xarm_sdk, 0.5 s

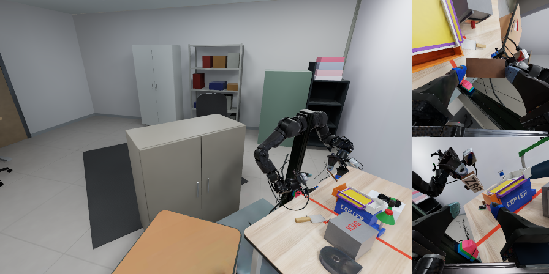R 173 -87 187, 45 88 13, 80 -34 -50, 61. L 221 12 222, 12 -78 -61, -30 -62 73, 80. Camera 590 -1112 843, -76 52 -39, 56 83 0
right.set_servo_cartesian([172.6, -87.2, 187.3, -75.1, -58.9, -40.1])
right.set_gripper_position(547)
left.set_servo_cartesian([220.5, 12.0, 222.4, 129.8, -17.9, -5.3])
left.set_gripper_position(717)

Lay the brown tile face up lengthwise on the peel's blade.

right.set_servo_cartesian([173.5, -48.2, 196.6, -55.7, -54.3, -51.4])
right.set_gripper_position(553)
left.set_servo_cartesian([214.0, 8.3, 227.9, 121.6, -7.2, 6.6])
left.set_gripper_position(658)
